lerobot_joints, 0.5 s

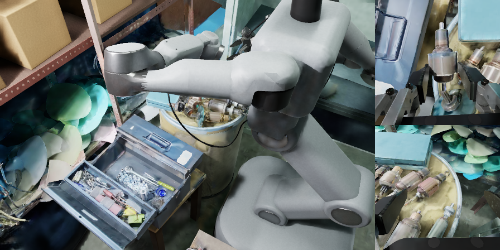R joints -114 77 72 135 18 -30 -40, 307 -325 317, 78 22 -58, 28 -96 2, 100. L joints -28 -68 80 -120 -158 -25 -81, 346 38 271, 23 11 -97, 24 -97 -6, 38. Camera -82 755 1109, 32 -58 -75, -87 -49 0
{"right_j1.pos": -114.1, "right_j2.pos": 76.9, "right_j3.pos": 72.5, "right_j4.pos": 134.9, "right_j5.pos": 18.3, "right_j6.pos": -30.3, "right_j7.pos": -40.3, "right_grip.pos": 100, "left_j1.pos": -28.1, "left_j2.pos": -67.9, "left_j3.pos": 80.1, "left_j4.pos": -119.7, "left_j5.pos": -157.7, "left_j6.pos": -25.1, "left_j7.pos": -81.1, "left_grip.pos": 38}

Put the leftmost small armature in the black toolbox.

{"right_j1.pos": -114.1, "right_j2.pos": 76.9, "right_j3.pos": 72.5, "right_j4.pos": 134.9, "right_j5.pos": 18.3, "right_j6.pos": -30.3, "right_j7.pos": -40.3, "right_grip.pos": 100, "left_j1.pos": -27.6, "left_j2.pos": -66.5, "left_j3.pos": 79.8, "left_j4.pos": -119.6, "left_j5.pos": -156.6, "left_j6.pos": -23.8, "left_j7.pos": -82.3, "left_grip.pos": 0}
